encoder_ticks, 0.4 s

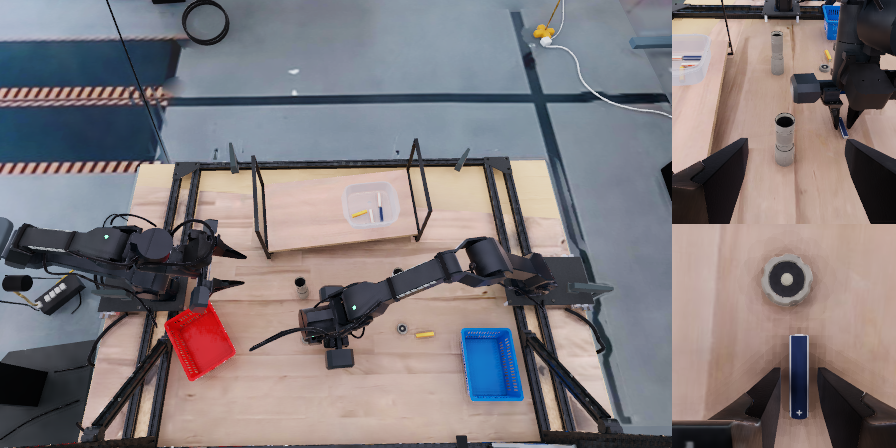R joints 14 134 105 -44 4 8, -113 42 13, -2 28 -96, 100 9 1, 19. L joints -9 25 29 -32 -7 -5, -15 226 204, 1 -89 -46, -100 0 -1, 53. Camera -305 19 1005, 44 0 -90, -2 -100 -1
2206,3569,3239,1546,2088,2138,19,1951,2329,2376,1687,1963,1993,53

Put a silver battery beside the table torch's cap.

2176,3497,3211,1485,2097,2215,19,1951,2329,2376,1687,1963,1993,54
